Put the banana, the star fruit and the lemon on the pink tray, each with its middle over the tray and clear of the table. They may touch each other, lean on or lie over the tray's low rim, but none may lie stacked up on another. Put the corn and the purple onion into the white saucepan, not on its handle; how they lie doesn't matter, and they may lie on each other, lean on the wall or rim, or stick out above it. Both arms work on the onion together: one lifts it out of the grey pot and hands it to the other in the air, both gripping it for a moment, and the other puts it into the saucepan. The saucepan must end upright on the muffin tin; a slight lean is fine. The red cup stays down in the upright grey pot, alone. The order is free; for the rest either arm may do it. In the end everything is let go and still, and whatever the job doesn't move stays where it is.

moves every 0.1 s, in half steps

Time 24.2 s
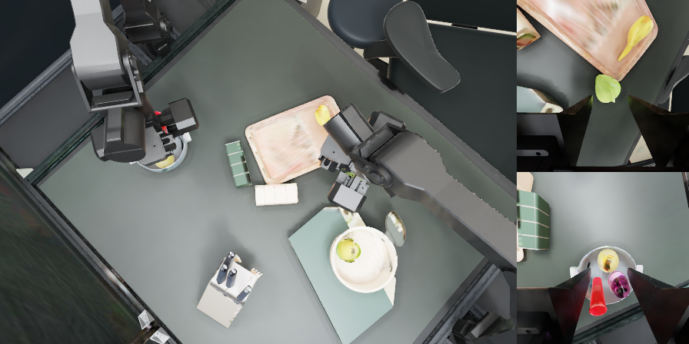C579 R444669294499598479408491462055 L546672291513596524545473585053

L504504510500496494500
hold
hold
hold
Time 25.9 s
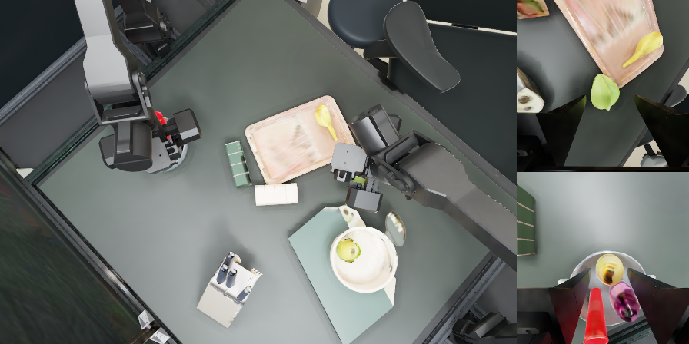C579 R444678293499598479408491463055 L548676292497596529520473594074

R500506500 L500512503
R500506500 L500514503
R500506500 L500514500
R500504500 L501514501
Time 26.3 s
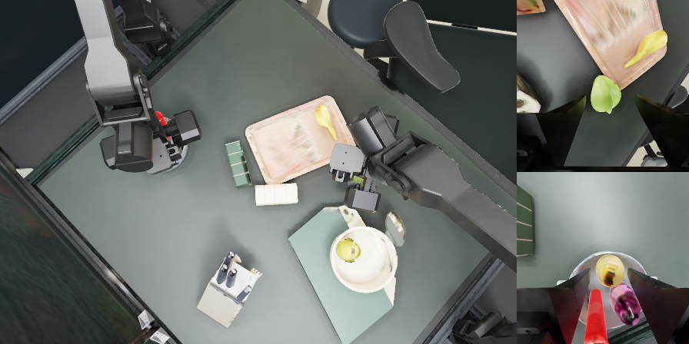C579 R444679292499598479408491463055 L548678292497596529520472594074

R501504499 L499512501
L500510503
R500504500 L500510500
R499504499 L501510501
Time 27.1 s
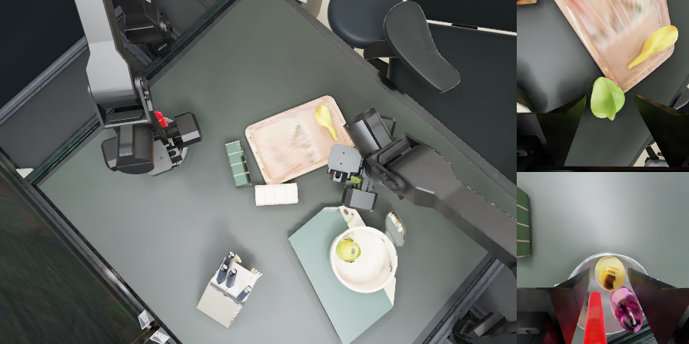C579 R444680292499598479408491463055 L548682293497596529520472594074

L501512501
R500504500 L500510500
L500508500
hold
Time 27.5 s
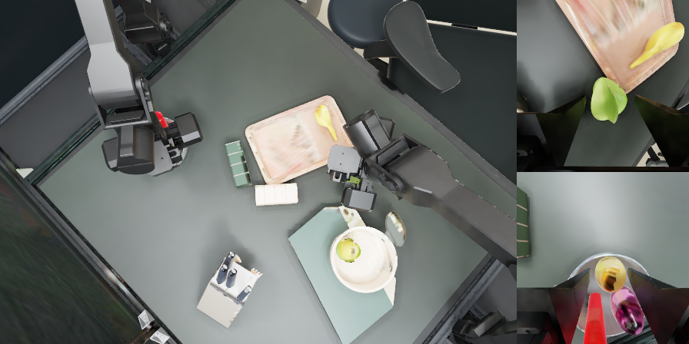C579 R444680292499598479408491463055 L548683293497596529521472594074

hold
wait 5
R500502500501500501495 L499498501500500500495
R500500500500500500495 L499500501500502500495
R500500500500500500492 L499498501500500500492
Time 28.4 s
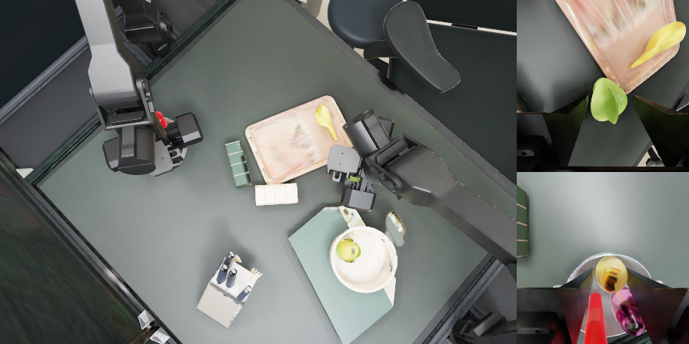C579 R444681292499598480408491463047 L548684293498596529521472594067

R500498500500500500492 L500498500500500500492
R500500500500500500492 L501500501500500500492
R501498499500500500492 L501498501500500500492
R501500499500500500492 L501500501500500500492
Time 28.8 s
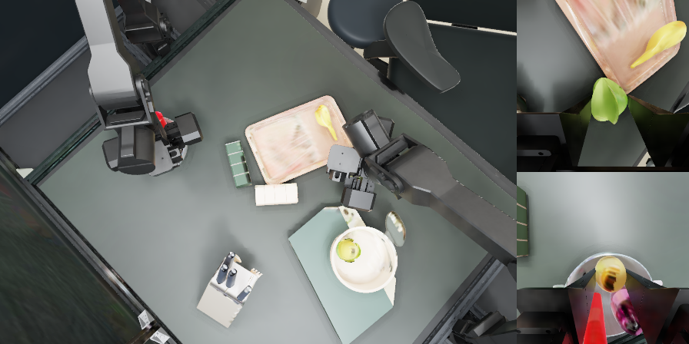C579 R444681292499598480408491463036 L548684293498596528521473594050

R501498499500500500492 L500498500500500500492
R500498500500500500492 L500500500500500500495
R499498499499500499495 L500498503501500501495
R500500500500500500495 L500500500500500500492
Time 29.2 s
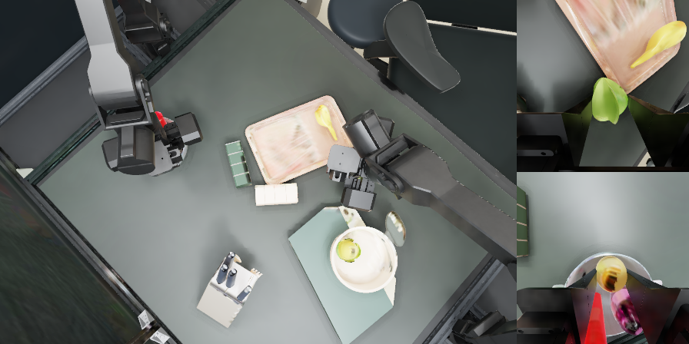C579 R444681292498598480408491463034 L548684293498596529521473594048

R500500500500500500506 L500500500500500500495
L499498501500500500492
L500498500500500500495
L501498501500500500495
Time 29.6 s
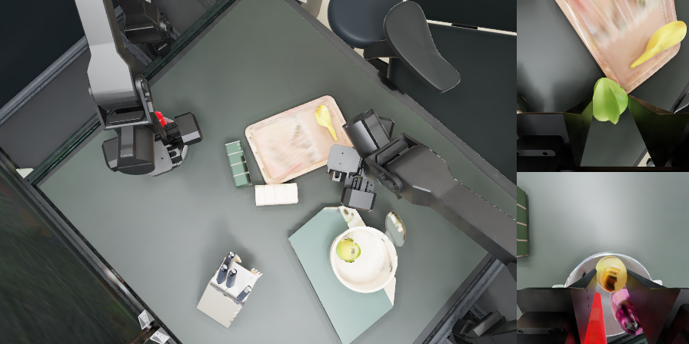C579 R444681292499598480408491463034 L548684293498596528521473594047

R500486497 L501494499500500500506
R501476499 L501488499
R500470500 L501486499
R500470500 L500486497
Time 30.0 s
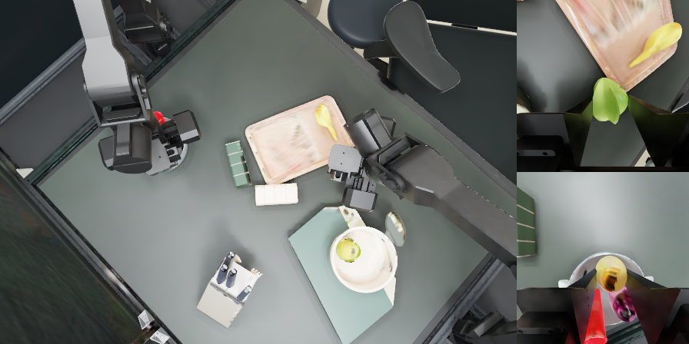C579 R444676292499598480408491463034 L548682293498596528521473594047

R500472500 L501488499
R500476500 L500486500
R500480500 L501490499
R500480500 L500488500
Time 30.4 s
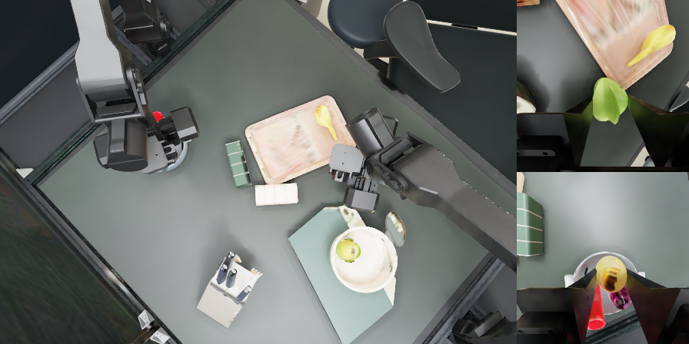C579 R444672292499598480408491463034 L548680292498596528521473594047

R500482500 L500490500
R500482500 L500492500
R500486500 L500492500
R500486500 L501492499
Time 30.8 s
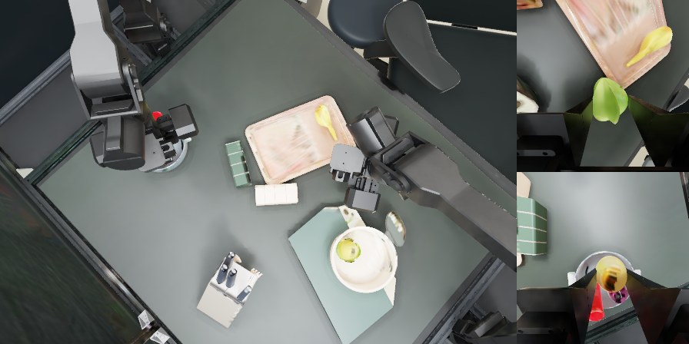C579 R444669292499598480408491463034 L548679292498596528521473594047

R500486500 L500490500
R500488500 L500492500
R500490500 L500494500
R500490500 L500494500
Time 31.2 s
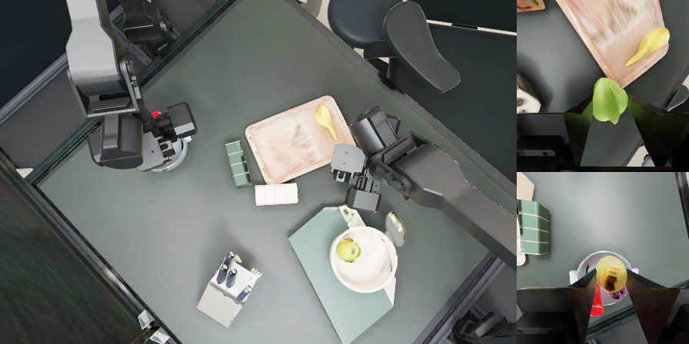C579 R444667292499598480408491463034 L548678292498596528521473594047

R500490500 L501494501
R500490500 L500492500
R500490500 L500494500
R500490500 L500494500
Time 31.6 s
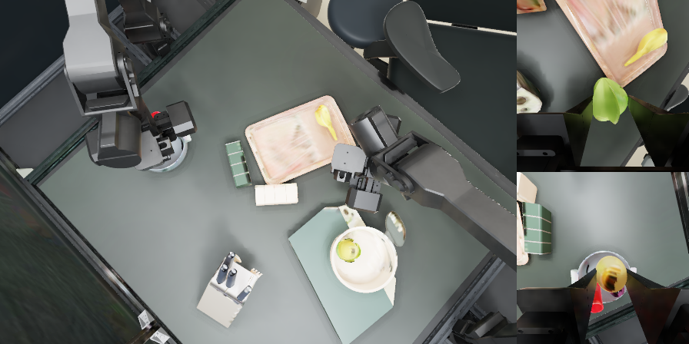C579 R444665292499598480408491463034 L548677292498596528521473594047

R500490500 L500494500
R500488500 L500494500
R500490500 L500494500
R500492500 L500494500
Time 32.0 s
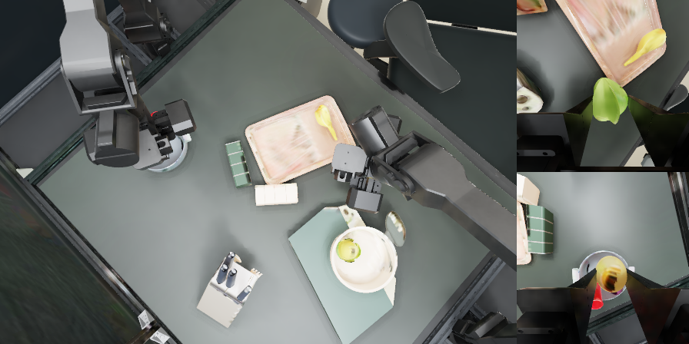C579 R444663292499598480408491463034 L549677292498596528521473594047

R501496501 L499496501
L499496501
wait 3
R507500499499496501500
R533504494500488500500
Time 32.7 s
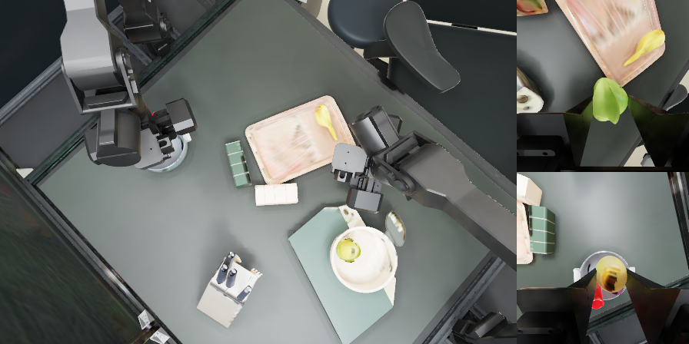C579 R446663292499598479408491461034 L548676292498596528520473594047

R567506488500478500500
R599510490500468500500
R625514497500462500500
R643518510500458500500
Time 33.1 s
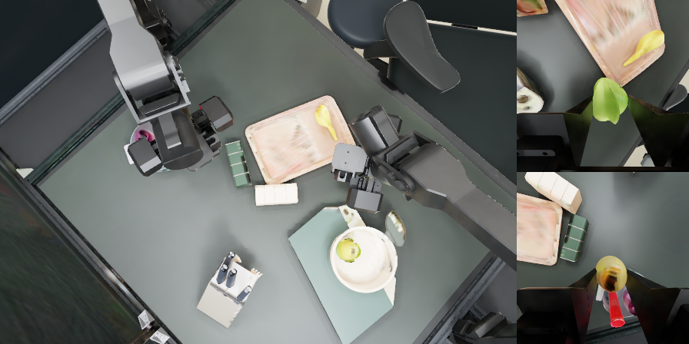C579 R467665291504598480420491441034 L548676292498596528521473594047

R649520525500454500500
R649520539500454500500
R638520551500458500500
R618518553500464500500
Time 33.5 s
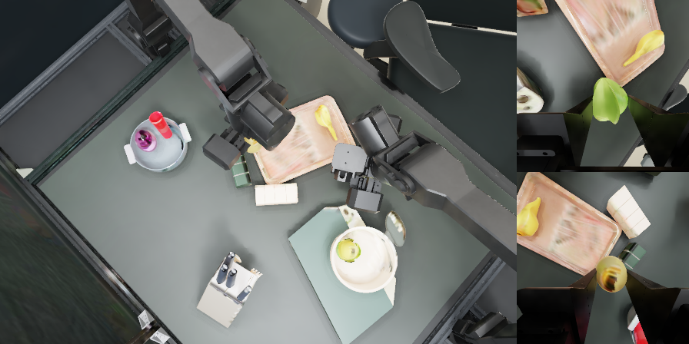C579 R496669300510598482442491419034 L548676292498596528520473594047

R587516547500474500500
R552510531500484500500
R521504513
R504500501
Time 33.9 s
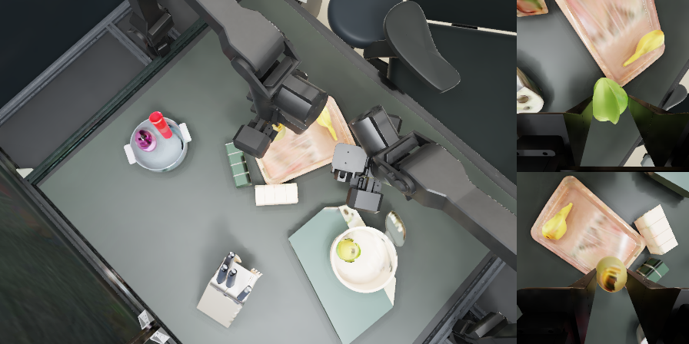C579 R505670305512598483450491414034 L548676292498596528520473594047

hold
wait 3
R500510500
R500518500
R499520501
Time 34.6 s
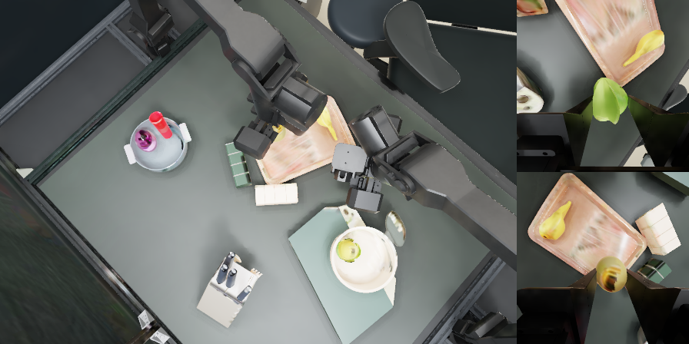C579 R505672305512598483450491414034 L548676292498596528520473594047

R499516501
R500514500
R500514500
R500512500
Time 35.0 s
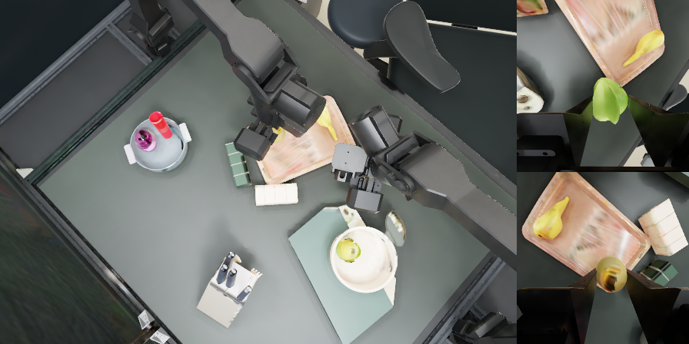C579 R505675305512598483450491414034 L548676292497596528520473594047

R499510501
R500508500
R500510500
R500510500
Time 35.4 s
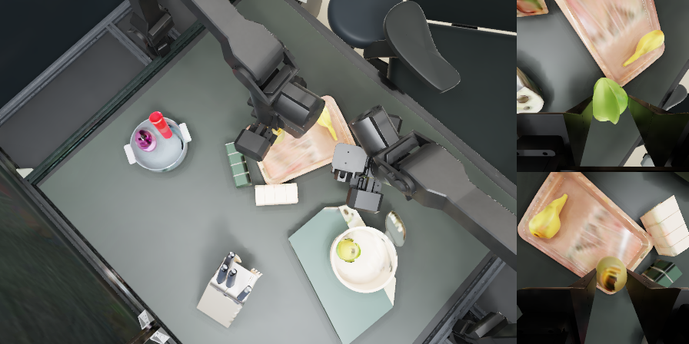C579 R505677305512598483450491414034 L548676292497596528520473594047

R499510499
R500510500
R500510500
R500510500
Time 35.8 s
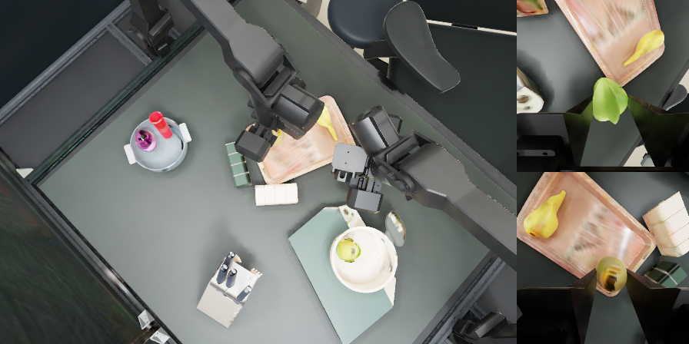C579 R505679305512598483450491414034 L548676292497596528520473594047

R497510500
R497510500
R500506500
R500504500
